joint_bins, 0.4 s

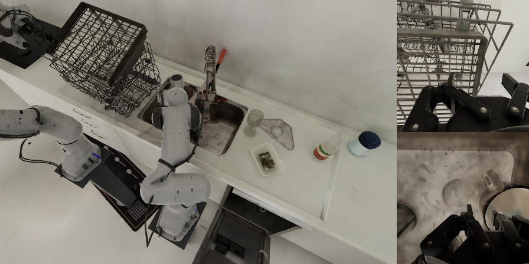R joints 30 80 2 -58 -5 138 124, 625 74 55, 1 -2 -100, 100 -1 1, 36. L joints 3 -37 42 -136 6 130 41, 352 653 638, 49 2 -87, 0 100 2, 89. Camera -160 -481 1370, 45 24 -86, 47 -88 0

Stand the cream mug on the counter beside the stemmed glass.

127 128 129 129 129 127 128 1 128 128 128 128 128 128 128 255
